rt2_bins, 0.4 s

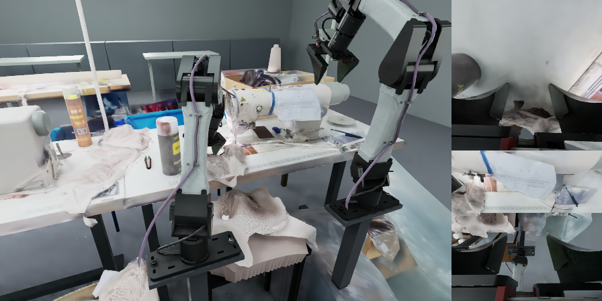R 278 -289 313, 48 0 -88, 0 -100 0, 87. L 431 97 18, 42 22 -88, 44 -90 -1, 86. Camera -394 322 480, 83 -31 -46, -35 -94 0

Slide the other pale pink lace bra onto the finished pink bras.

0 128 128 128 128 128 128 0 97 116 129 129 123 129 1
